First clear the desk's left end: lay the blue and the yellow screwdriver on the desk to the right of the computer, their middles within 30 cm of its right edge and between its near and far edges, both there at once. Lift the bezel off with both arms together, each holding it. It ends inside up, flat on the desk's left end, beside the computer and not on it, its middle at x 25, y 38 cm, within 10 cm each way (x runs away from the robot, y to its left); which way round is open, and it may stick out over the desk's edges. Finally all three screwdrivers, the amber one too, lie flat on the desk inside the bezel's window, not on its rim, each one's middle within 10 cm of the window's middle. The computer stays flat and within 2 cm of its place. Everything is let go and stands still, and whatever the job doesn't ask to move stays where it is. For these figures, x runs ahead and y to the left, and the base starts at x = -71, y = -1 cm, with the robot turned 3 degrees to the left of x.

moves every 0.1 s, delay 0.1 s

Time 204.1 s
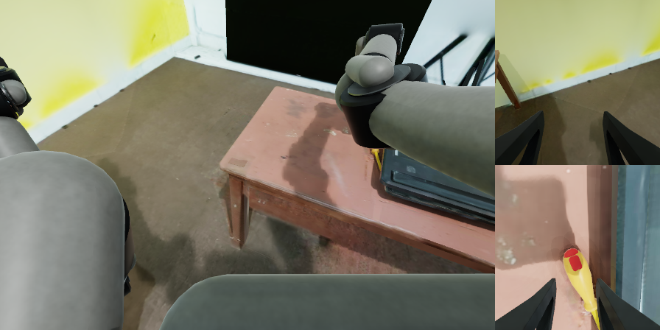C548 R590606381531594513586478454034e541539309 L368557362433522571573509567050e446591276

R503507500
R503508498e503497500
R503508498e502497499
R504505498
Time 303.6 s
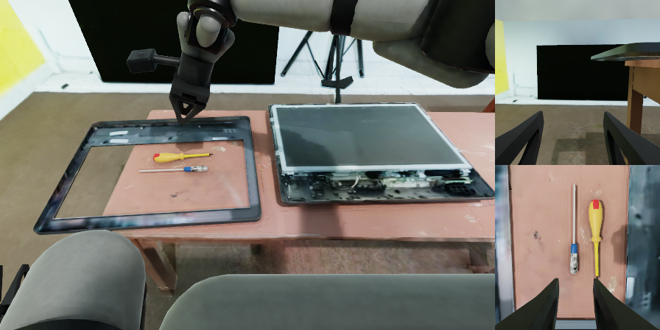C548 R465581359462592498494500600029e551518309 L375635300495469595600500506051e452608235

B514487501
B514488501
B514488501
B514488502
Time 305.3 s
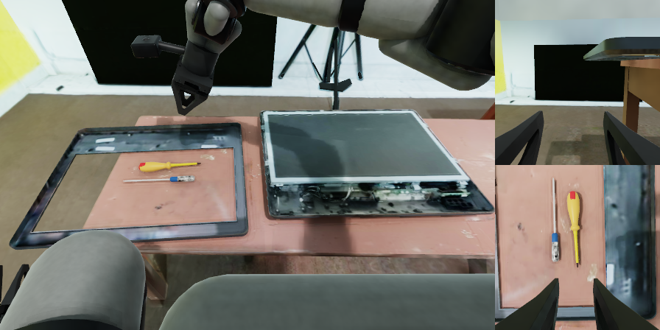C548 R466579360454589498500502600029e554522307 L374637298495469595600500506051e451611232

R549496554496517515500e535526505
R564500560496520516500e540531502
R586510564495523515500e544535499
R606521563495526514500e546538493
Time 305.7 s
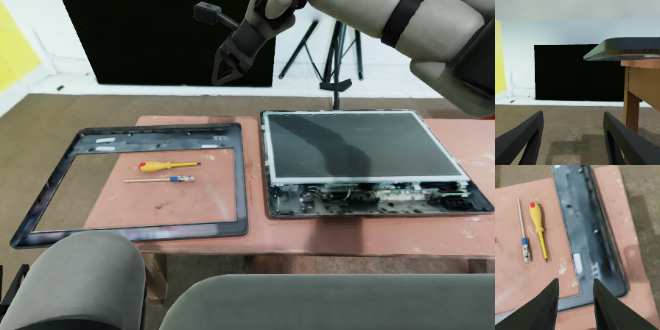C548 R490574385434574509526512596029e571534307 L374637298495469595600500506051e451611232

R625533557496529512500e548540487
R641544545496530509500e548540481
R654553529495531505500e547538475
R596538511496518501500e527523484
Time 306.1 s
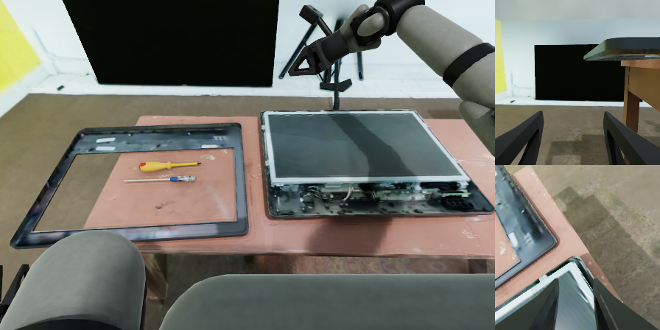C548 R544585406432564535560523577029e588548302 L374637298495469595600500506051e451611232

R599539499497518499500e526521480
R623539490499522500500e532525472
R599530490499517498500e525515478
R607542475495518494500e523514475
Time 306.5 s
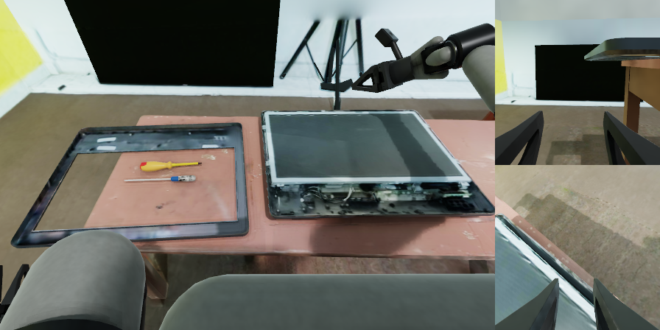C548 R591599404445566551580524555029e600557293 L374637298495469595600500506051e451611232

R618538463497520494500e525517470
R645533448497525490500e529514462
R638529437494523488500e526509463
R615521436494518488500e520506467
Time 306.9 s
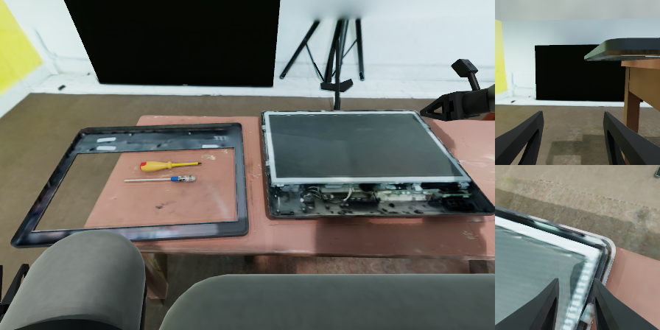C548 R632607390464570561593518533029e609561282 L374637298495468595600500506051e451611232

R594510440495514488500e517503471
R577502446496512489500e514500475
R560498455496509491500e510499480
R542499467497506492500e507498487
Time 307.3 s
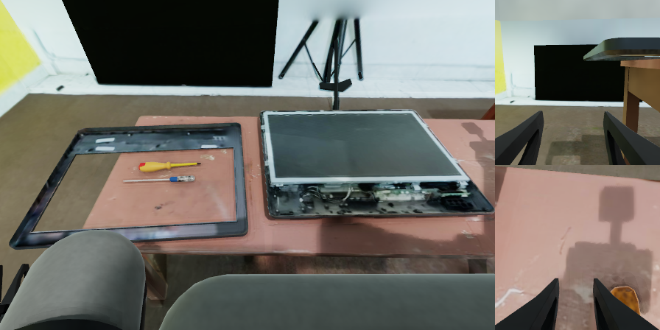C548 R672608366490577563599504511029e616562271 L374637298495468595600500506051e451611232

R523501481498503495500e504499492
R509503491e501500497
R503502498
R502501499
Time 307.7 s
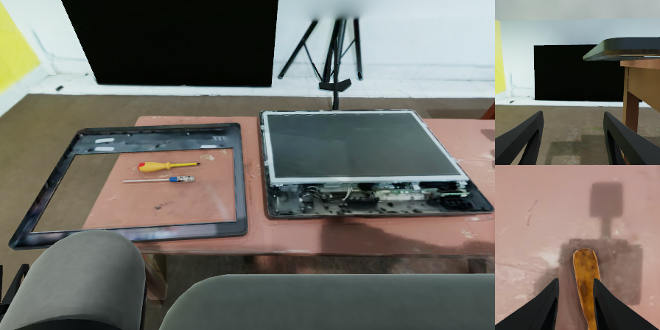C548 R677608362494578562600501508029e617562268 L374637298495468595600500506051e451611232

hold
R501502499
R502501499
R502501499
hold
R501502499
R501502499
R502501499
R502502499
R501501499
R501502499
R502502499
R502502499
R501502499
R501502499
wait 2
R501501499
hold
R502501499
R502501499
hold
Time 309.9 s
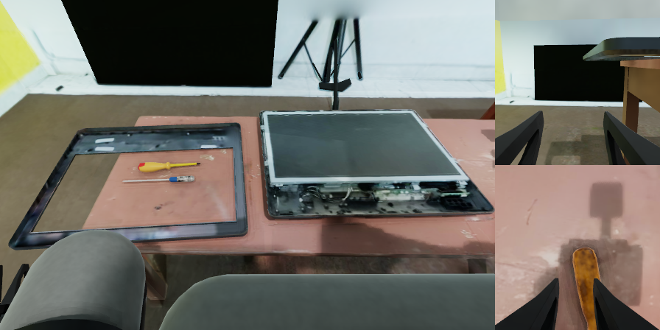C548 R677609361494578562600501508029e617562268 L374637298495468595600500506051e451611232

hold
R503501498495500496525
R505501497491501493525
R507498498490502492514
R509497496490503492500
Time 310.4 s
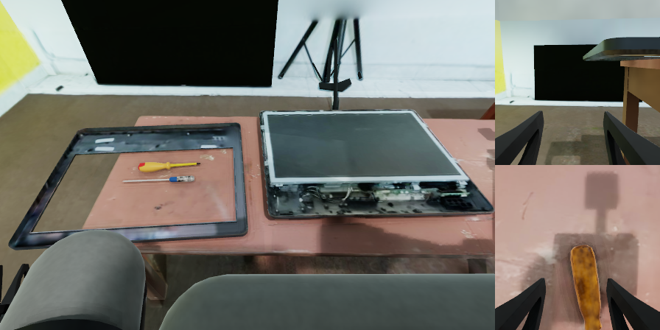C548 R678609361498583556600496509052e617560270 L374637298495468595600500506051e451611232

R507500497493502494500
R504504499495501496500
R503508498496501497500
R500509500497501498500
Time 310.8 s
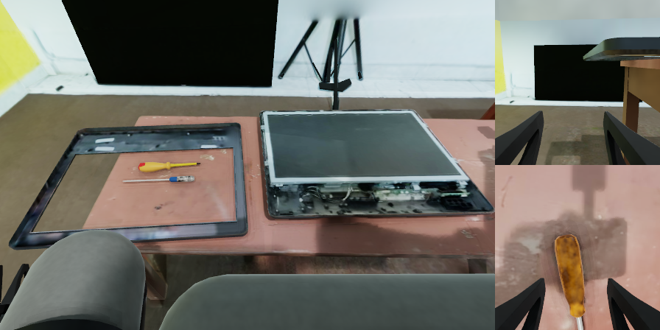C548 R681608360507588548599488507053e617556273 L374637298495468595600500506051e451611232

R501510499497501498500
R501509499497501498500
R501509499496500497500
R500509500496500497500
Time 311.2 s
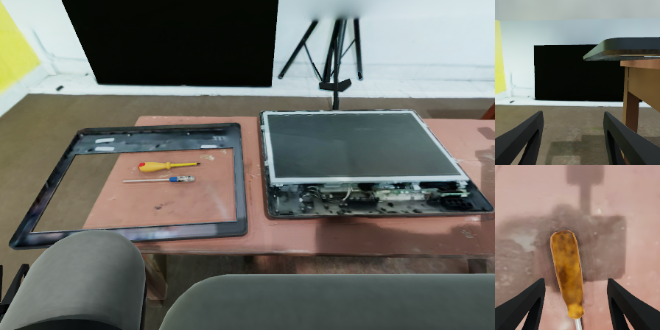C548 R682612359510589544599485507053e615556275 L374637298495468595600500506051e451611232

R500508500497501498500
R500508500497501498500
R501509499497500498500
R500508500
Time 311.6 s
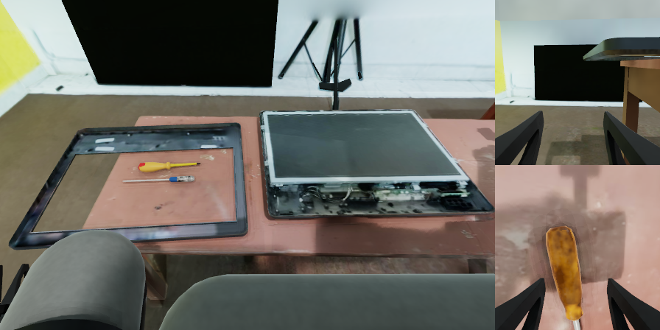C548 R683614359513591540598483506053e614556277 L374637298495468595600500506051e451611232

R499508500
R498509501
R499509500
R499510500
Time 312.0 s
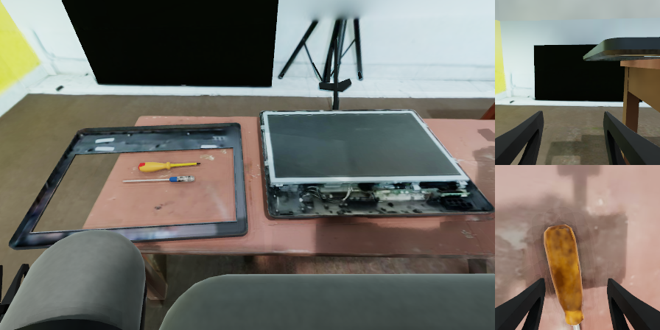C548 R683616359513591540598483506053e614557278 L374637298495468595600500506051e451611232

R500509500
R500508500
R499507501
R499507501
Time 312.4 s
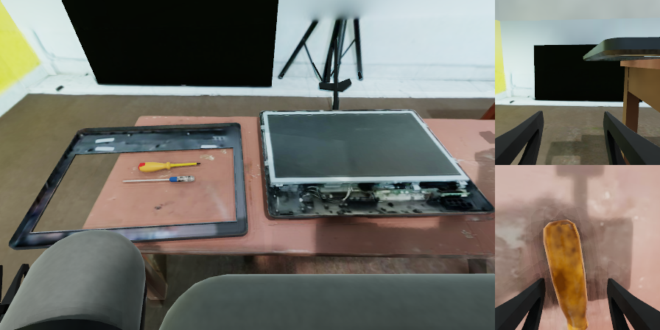C548 R683620358513591539598483506053e613558279 L374637298495468595600500506051e451611232

R499507501
R500507500
R500505501
R500505501
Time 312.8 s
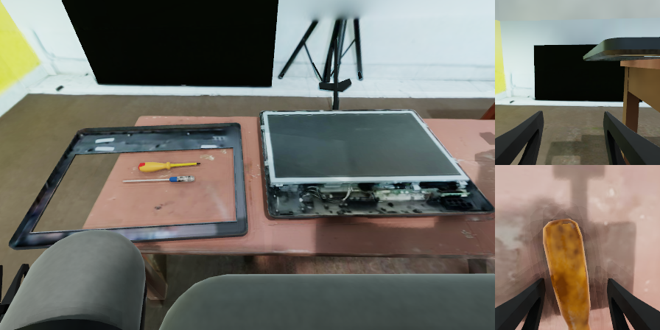C548 R683622358513591539598483507053e612558280 L374637298495468595600500506051e451611232

R500500500
R500500500
R500502498
R499502500
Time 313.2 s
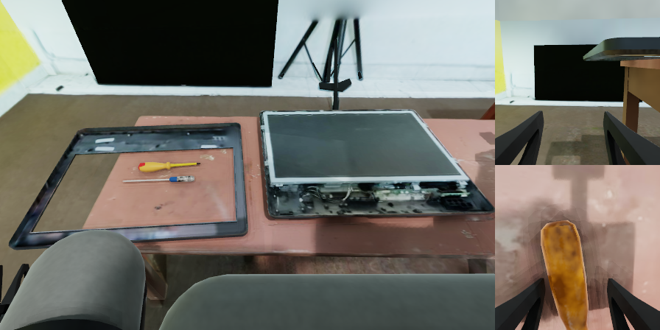C548 R683622359513591539598483507053e612558280 L374637298495468595600500506051e451611232

R499503499500500500460
R499502500500500500460
R500502499500500500461
R500501499500500500474
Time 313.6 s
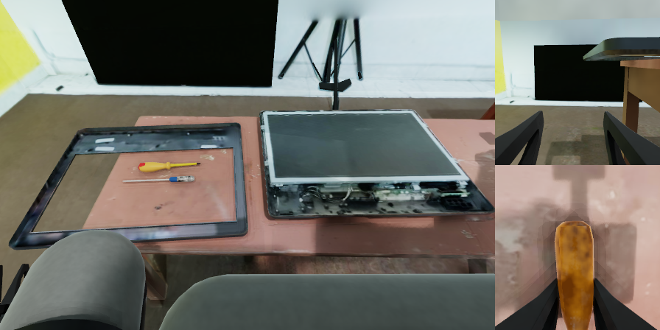C548 R683622359513591540598483507027e612558280 L374637298495468595600500506051e451611232

R500501500499500500474
R500502498499501500474
hold
R498500502
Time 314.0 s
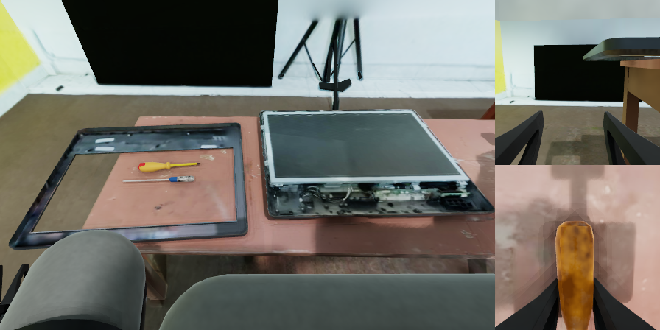C548 R683622358513591539598483506027e612558280 L374637298495468595600500506051e451611232

hold
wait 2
R500490500
R501479500499499499490
R501465500
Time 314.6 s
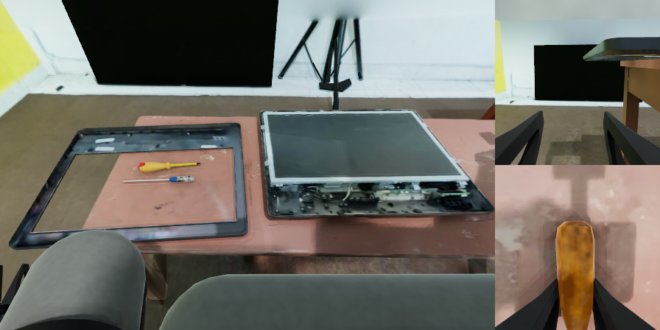C548 R683621358513591539598483506027e612557280 L374637298495468595600500506051e451611232

R502454500
R502448500
R501449499
R500451500
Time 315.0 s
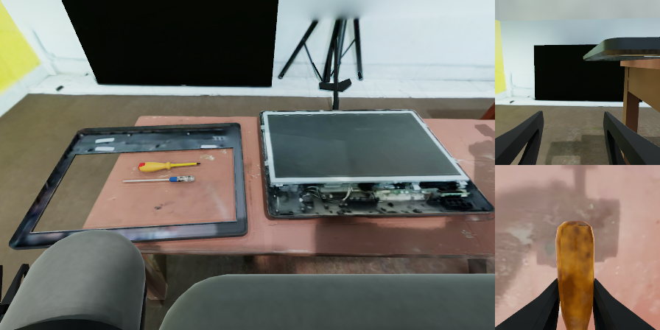C548 R683602358514591538598482507027e616550276 L374637298495468595600500506051e451611232

R500453501
R500460500
R501466500
R501477499
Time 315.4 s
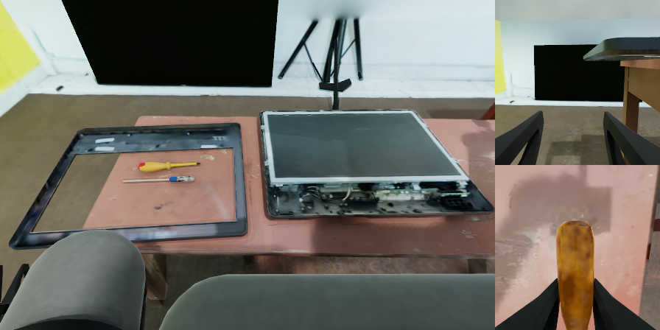C548 R683588359513591539598483507027e616543275 L374637298495468595600500506051e451611232

R500485500
R501494498
R500498498
R500500498
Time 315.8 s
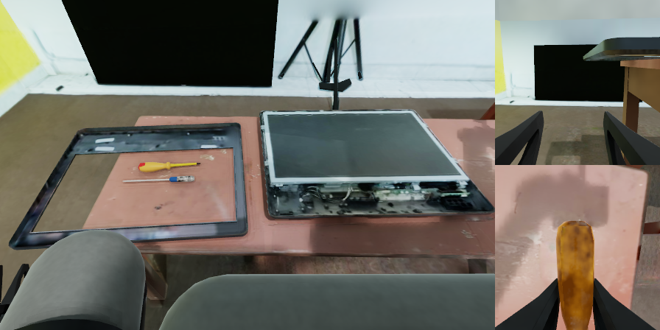C548 R682582360513591540598482508027e616540276 L374637298495468595600500506051e451611232

R501500498
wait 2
R496502503e499500501
R484507513501498502490e497502505
R466511529502495505490e494505510
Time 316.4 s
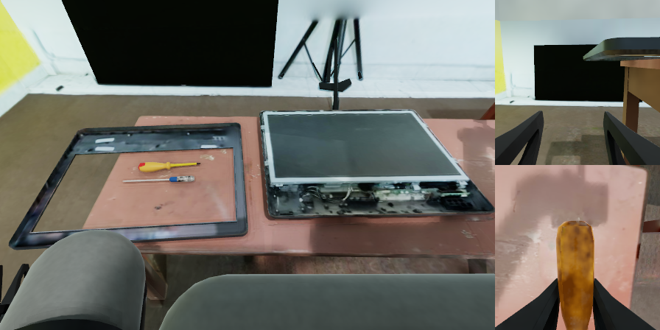C548 R682583360513591539598482508027e615541277 L374637298495468595600500506051e451611232

R443519545503492508490e489508518
R420520559504489509490e484509523
R400515567506487510490e480508527
R378507572506483511490e473506532
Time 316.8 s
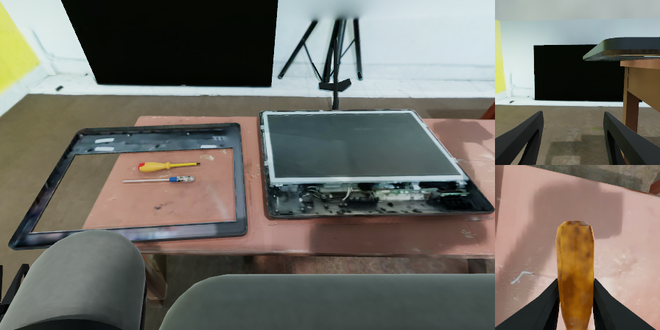C548 R654592380497590544598493519026e609543285 L374637298495468595600500506051e451611232

R358498570506481511490e467503535
R407494543504488507490e478501522
R395487537504486506490e474498523
R364482534504482506490e463493528
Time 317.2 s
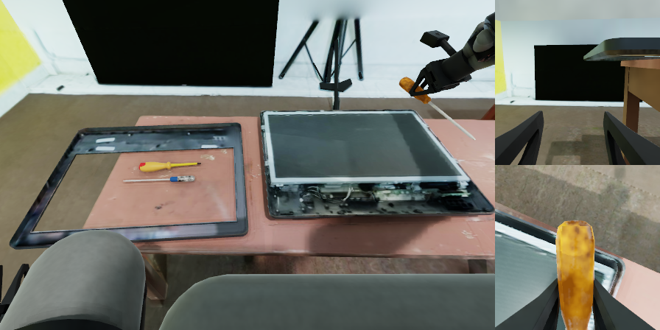C548 R609592401479586546592502539026e598545296 L374637297494469595600500506051e451611232

R391485525503485505490e471495521
R374477516503482505490e464494522
R352469504503480503490e454487524
R384477499502483503490e464490517
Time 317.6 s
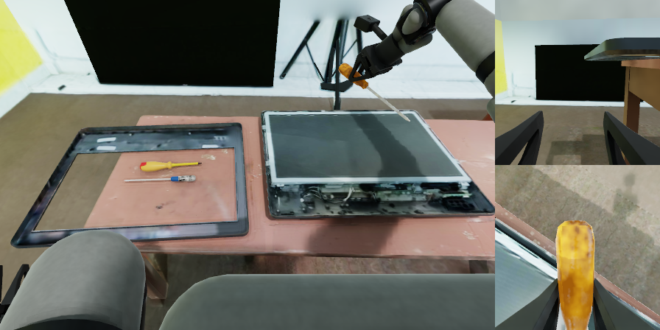C548 R566587408466584542582505557026e588543303 L374637298495469595600500505051e451611232

R371472485503479503490e459488515
R361468468503478499490e449481514
R393478472502483499490e460486510
R386473458503480499490e456485507
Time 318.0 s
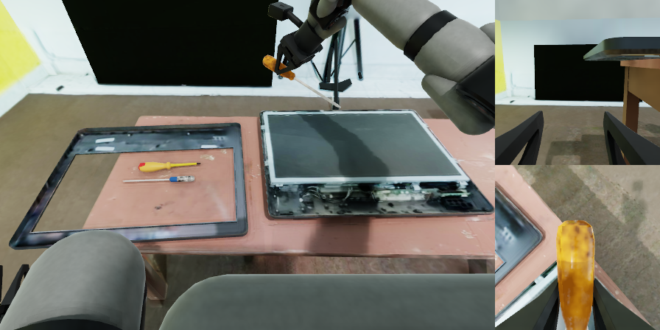C548 R512578400453582532562505578026e570538309 L374637298495469595600500506051e451611232

R384475442504479494490e449480503
R412486451502483496490e461486501
R411482440503481497490e460485498
R417487431505482492490e455482494
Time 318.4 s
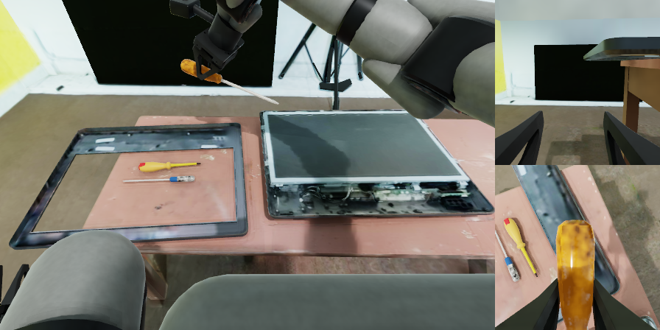C548 R470569379451584523538497592026e550531310 L374637297494469595600500506051e451611232

R408495409505478489490e447481489
R416494406506477491490e450482486
R440497421506481492490e460485486
R461504438505486492490e469490487
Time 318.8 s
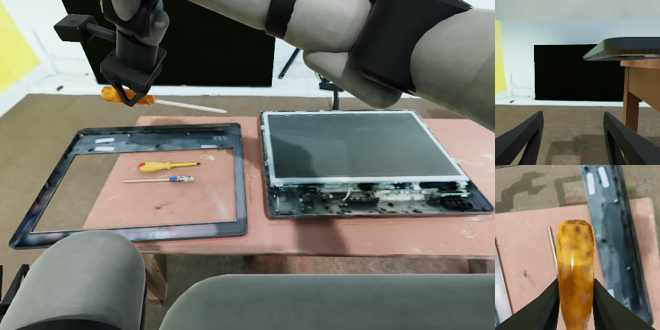C548 R441569348457589517513488598026e535526307 L374637298495469595600500506051e451611232

R476504456504490494490e478493490
R486502472502494497490e487495494
R493500488e494497497
R498500496
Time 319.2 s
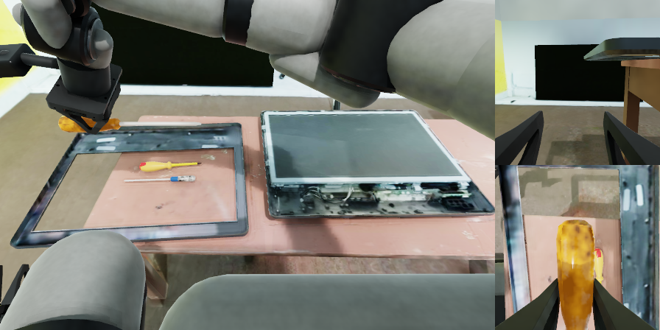C548 R433571333461591516501483599026e527523303 L374637298495469595600500506051e451611232

R499499497
R499499497
R499499498
R499500498
R499500498
R499500497
R499499497
R499499498
R499500498
R499500497
R499500497
R499500497
R499500498
R499500498
R499500497
R499500497
R499500497
R499500497
R499500498
R499500498
R499500497
R499500497
R499500497
R499500497
R499514498
R499527498
R499537497
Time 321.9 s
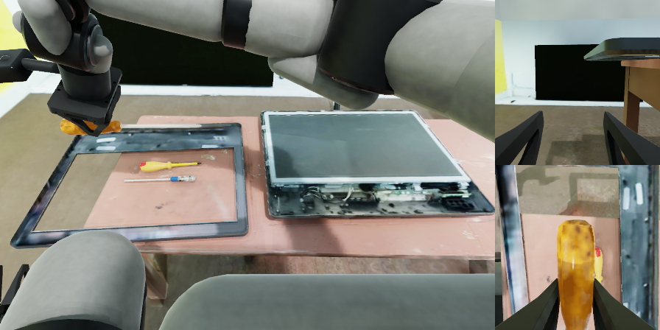C548 R433574334463591517501482598026e527524303 L374637298495469595600500506051e451611232

R496535497e499512501
R495528497e498507499
R498527499
R496529499
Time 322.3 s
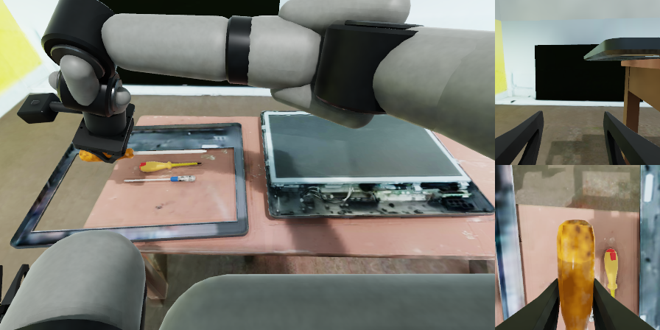C548 R433589333462591516500483598026e527531304 L374637298495469595600500506051e451611232

R498531498
R497529500
R496531499
R497528498
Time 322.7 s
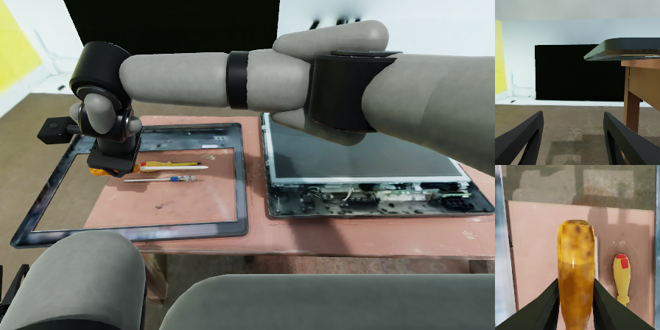C548 R433601333462591516500483599026e527536304 L374637298495469595600500506051e451611232

R498527498
R496526499
R496524497
R497520497
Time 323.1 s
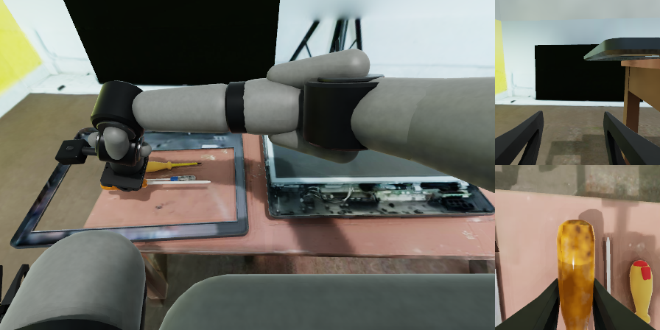C548 R433613333463591516500483599026e526542304 L374637298495469595600500506051e451611232

R496513499
R496510498
R497508498
R497506498
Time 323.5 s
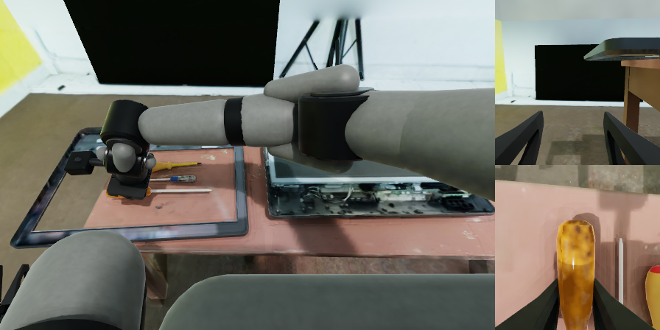C548 R433619333463591515500484599026e525545303 L374637298495469595600500506051e451611232

R497504499
R497503499
R497501499500499500523
R497500498500499500523
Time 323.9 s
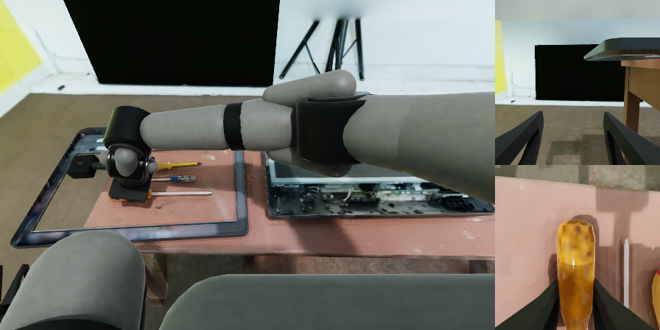C548 R433621333463591516500483599027e524546303 L374637298495469595600500506051e451611232

R497499498500499501520
R498499497
R499500498
hold
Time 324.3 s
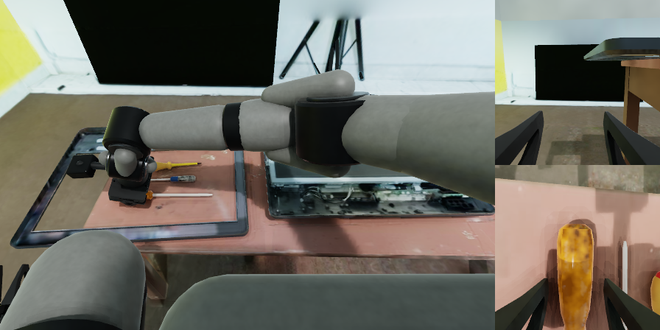C548 R432621333462591516500483599047e524545303 L374637298495469595600500506051e451611232

hold
R499490498
R499479498
R499466499
R500459501
R501457500
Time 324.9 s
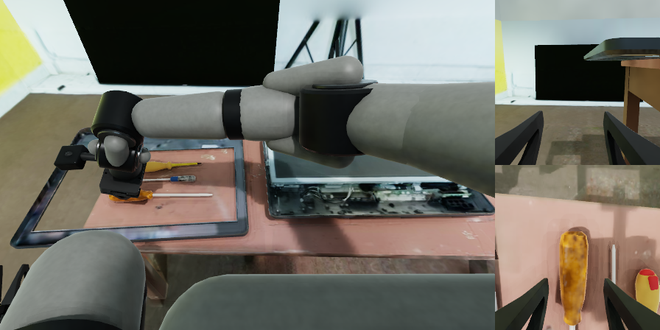C548 R431609333461591516499482598047e525541304 L374637298495469595600500506051e451611232

R501458499
R502463500
R502469500
R502479499
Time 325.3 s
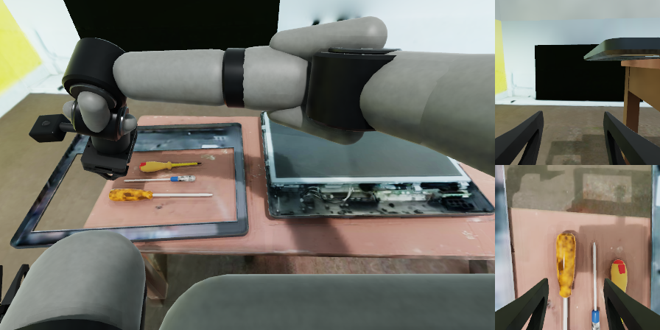C548 R431596333461591516499482598047e526534304 L374637298495469595600500506051e451611232

R501486499
R501493498
R501496499
R501498498
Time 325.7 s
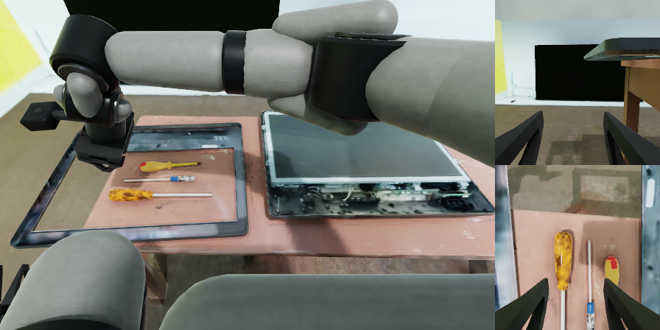C548 R431591333462591517499481598047e526531304 L374637298495469595600500506051e451611232

R501498498
R501498498
R500498498
R500498498
R500498498
R500498499
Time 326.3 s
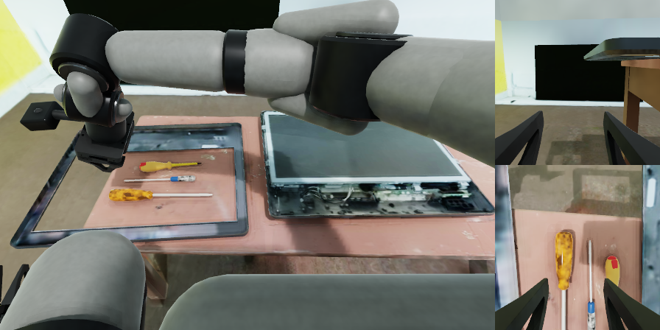C548 R432591333462591516499482598047e526531304 L374637298495469595600500506051e451611232

R500498499
R500498499
hold
hold
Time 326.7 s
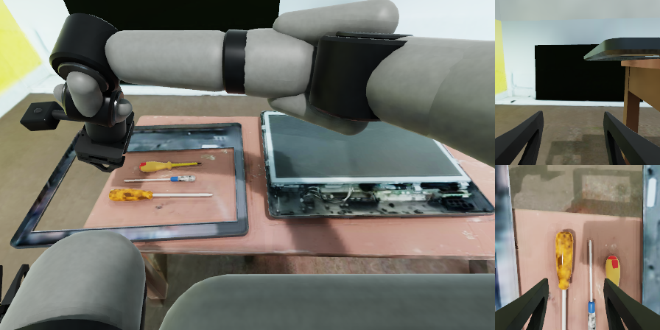C548 R431591333462591516499482598047e526531304 L374637298495469595600500506051e451611232

hold
hold
hold
hold
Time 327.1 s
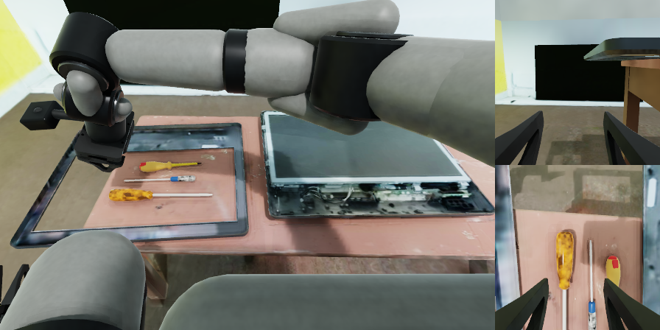C548 R432591333461591516499483598047e526531304 L374637298495469595600500506051e451611232

hold
hold
hold
hold
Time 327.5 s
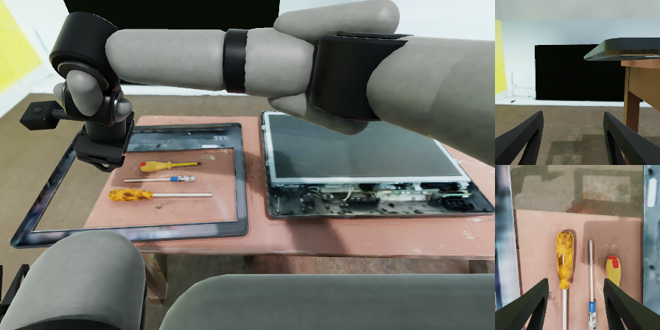C548 R432591333461591516499483598047e526531304 L374637298495469595600500506051e451611232

done
